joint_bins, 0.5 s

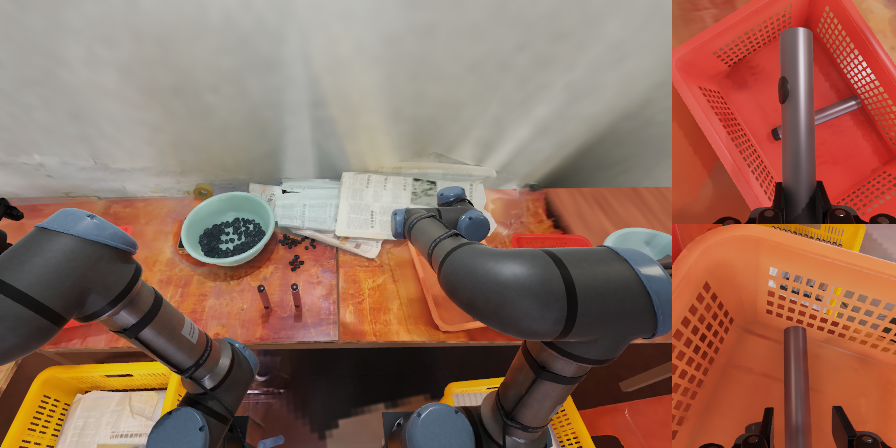R joints -89 -105 -112 -83 77 -202, 382 -440 64, -48 -23 -85, -43 90 0, 43. L joints -24 -110 -84 -76 80 87, 418 751 209, 17 -7 -98, -35 -94 0, 22. Camera -92 -52 964, 64 -1 -77, -2 -100 0

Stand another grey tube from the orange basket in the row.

128 128 128 128 128 128 124 126 130 118 117 121 104 1
